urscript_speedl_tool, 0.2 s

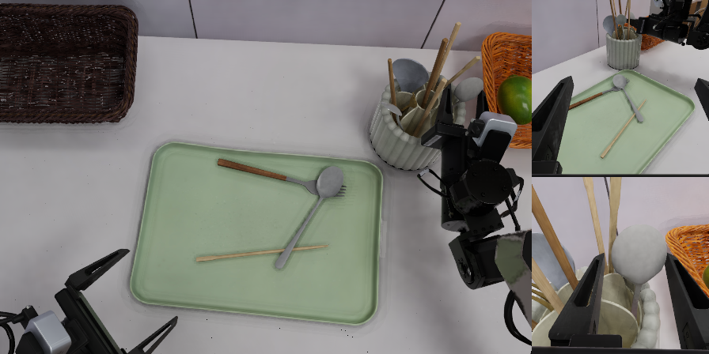R 289 778 401, 12 1 99, 98 18 -12, 47. L -139 690 105, 78 -5 62, 62 -2 -78, 96. Camera 925, 0 94 33, 100 0 0

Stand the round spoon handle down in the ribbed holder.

speedl(in_tool([0.000, -0.002, -0.001, 0.00, 0.00, 0.00]), a=5) # right
rq_move(129) # right
speedl(in_tool([0.000, 0.000, 0.000, 0.00, 0.00, 0.00]), a=5) # left
rq_move(1) # left
